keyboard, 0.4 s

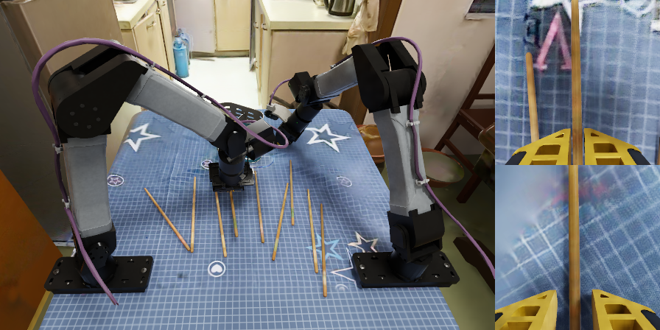R 111 568 783, -41 88 26, 51 -2 86, 19. L -43 547 546, -7 92 39, 99 2 14, 5. Camera 582, 0 65 76, 100 0 0

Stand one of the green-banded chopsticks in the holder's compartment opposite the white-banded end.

R> d15 r31 s23 k5 e11 l3 L> f24 s10 z14
